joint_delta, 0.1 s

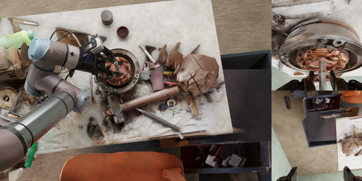R joints 44 -126 110 -94 -70 -41, 375 -504 433, 48 -1 -88, 1 100 0, 88. L joints 63 -49 102 -175 -137 49, 593 67 86, -1 -83 -56, 100 -1 -1, 35. Camera 274 -12 1276, 20 1 -98, 5 -100 0

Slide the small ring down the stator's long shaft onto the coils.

L505463504552512513501
